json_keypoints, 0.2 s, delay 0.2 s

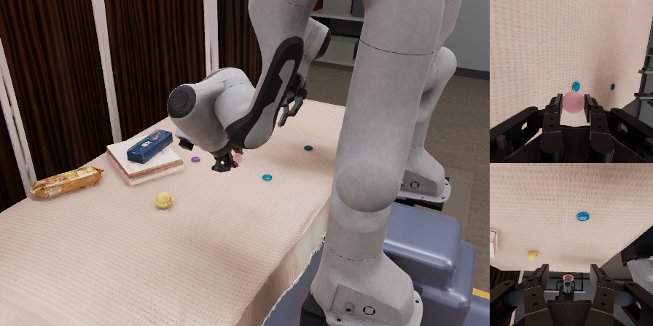R 369 -170 154, 1 80 -60, -100 -1 -2, 52. L 372 50 134, 1 -69 -73, 1 -73 69, 29. Camera -123 952 715, 40 -77 -50, -89 -46 1
{"right": {"points": [367.9, -265.9, 226.9, 404.6, -170.1, 155.1, 332.7, -170.6, 153.6]}, "left": {"points": [371.5, 132.0, 221.4, 372.7, 31.9, 150.9, 372.2, 67.3, 117.5]}}

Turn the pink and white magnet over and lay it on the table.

{"right": {"points": [335.3, -284.7, 234.2, 371.2, -223.7, 130.9, 299.1, -224.2, 130.6]}, "left": {"points": [351.3, 92.4, 218.1, 351.7, 37.9, 110.6, 351.5, 56.5, 103.1]}}
